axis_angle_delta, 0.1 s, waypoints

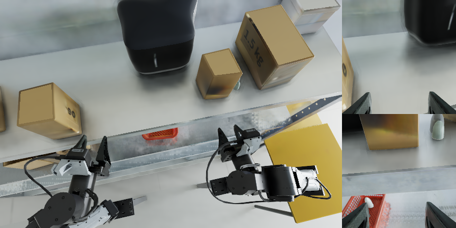R 180 -217 392, 98 5 -20, 3 -99 -10, 54. L 210 186 471, 96 -25 -11, -25 -97 -1, 55. Camera 50 1 983, 35 -7 -93, -20 -98 0

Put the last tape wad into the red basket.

right position: 1.8 -5.1 5.3; rotation: -0.89 0.38 -0.23 7.9; gripper: 5.5
left position: 0.0 0.2 0.0; rotation: -0.61 -0.33 0.72 0.4; gripper: 5.5
